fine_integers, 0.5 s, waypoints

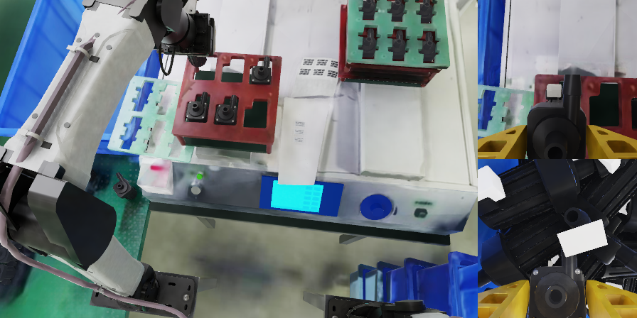R 56 -510 319, 0 -5 -100, -98 -21 1, 40. L 442 171 385, 49 3 -87, 5 -100 -1, 40. Camera 54 6 880, 32 9 -94, 13 -99 -6
5614,-51003,31858,24059,-19517,508,3962,44153,17092,38461,-30173,-715,-7990,3972

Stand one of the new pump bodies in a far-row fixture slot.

5841,-51481,32197,23889,-19580,958,0,44030,16429,36800,-30461,-320,-7603,0
